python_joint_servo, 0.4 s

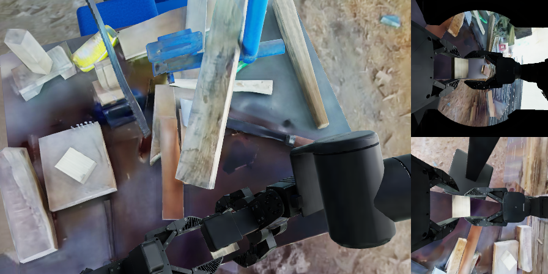R joints -74 -45 98 -138 -40 61 26, 243 -14 78, -12 35 -93, 95 31 0, 81. L joints 33 35 -15 -133 -3 18 -42, 232 18 76, 27 -84 -47, -95 -30 0, 67. Camera 166 35 817, 36 -3 -93, -10 -100 0
right.servo_j([-1.296, -0.788, 1.704, -2.406, -0.702, 1.059, 0.453])
right.gripper.move(0.081)
left.servo_j([0.568, 0.615, -0.261, -2.319, -0.052, 0.306, -0.741])
left.gripper.move(0.067)

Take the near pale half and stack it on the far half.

right.servo_j([-1.332, -0.874, 1.739, -2.423, -0.650, 0.996, 0.514])
right.gripper.move(0.088)
left.servo_j([0.637, 0.654, -0.177, -2.311, -0.007, 0.236, -0.751])
left.gripper.move(0.048)
